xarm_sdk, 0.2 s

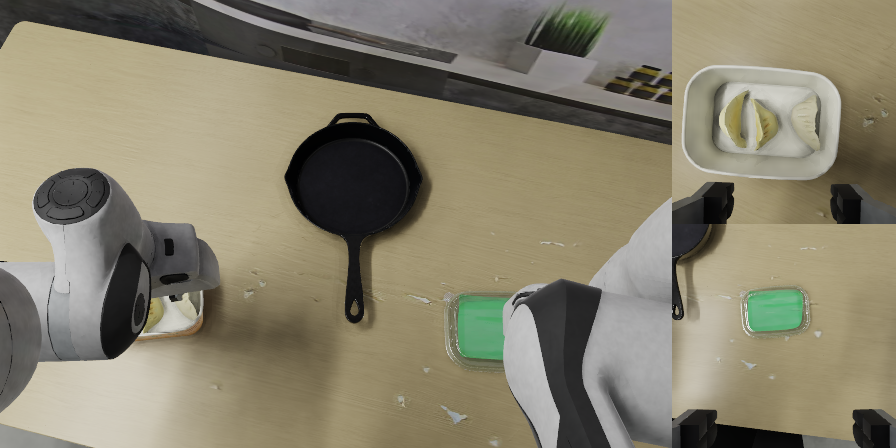R 330 -214 291, -2 0 -100, 11 -99 -1, 76. L 327 306 135, 0 1 -100, 38 -93 -1, 56. Camera 97 3 946, 43 9 -90, 21 -98 0
right.set_servo_cartesian([330.4, -214.1, 291.2, -179.6, 1.4, 6.1])
right.set_gripper_position(832)
left.set_servo_cartesian([327.1, 306.2, 134.7, -179.6, 0.1, 22.3])
left.set_gripper_position(610)

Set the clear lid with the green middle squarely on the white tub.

right.set_servo_cartesian([346.2, -222.7, 261.8, -179.3, 1.0, 17.5])
right.set_gripper_position(729)
left.set_servo_cartesian([338.4, 253.1, 131.0, -180.0, 0.2, 8.9])
left.set_gripper_position(536)
